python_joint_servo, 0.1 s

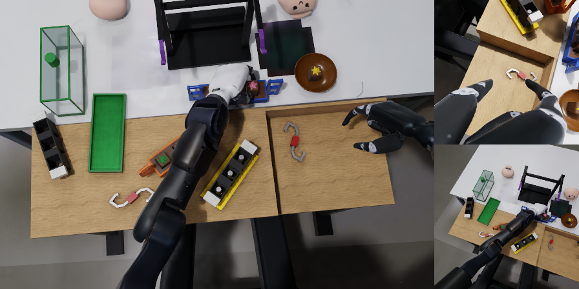R joints -85 -75 115 -3 44 -15 0, 424 -275 170, -14 57 -81, 93 35 8, 43, tips -3 91 169, -5 151 186, -15 93 120, -33 96 122, -55 97 120. L joints -57 -6 -16 45 51 15 -29, 585 -90 62, -7 -49 -87, 97 -25 6, 28, tips -1 110 158, 0 161 168, 8 104 106, 27 105 107, 46 109 109. Camera 223 20 1014, 23 -2 -97, -7 -100 0
right.servo_j([-1.486, -1.302, 2.008, -0.045, 0.762, -0.269, 0.004])
right.gripper.move(0.043)
right.move_thumb(-0.003, 0.091, 0.169)
right.move_index(-0.005, 0.151, 0.186)
right.move_middle(-0.015, 0.093, 0.120)
right.move_ring(-0.033, 0.096, 0.122)
right.move_little(-0.055, 0.097, 0.120)
left.servo_j([-1.001, -0.098, -0.278, 0.792, 0.890, 0.257, -0.499])
left.gripper.move(0.028)
left.move_thumb(-0.001, 0.110, 0.158)
left.move_index(0.000, 0.161, 0.168)
left.move_middle(0.008, 0.104, 0.106)
left.move_ring(0.027, 0.105, 0.107)
left.move_little(0.046, 0.109, 0.109)

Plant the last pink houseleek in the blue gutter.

right.gripper.move(0.048)
right.move_index(-0.005, 0.150, 0.186)
left.servo_j([-1.000, -0.102, -0.274, 0.825, 0.883, 0.244, -0.484])
left.gripper.move(0.000)
left.move_thumb(-0.001, 0.110, 0.159)
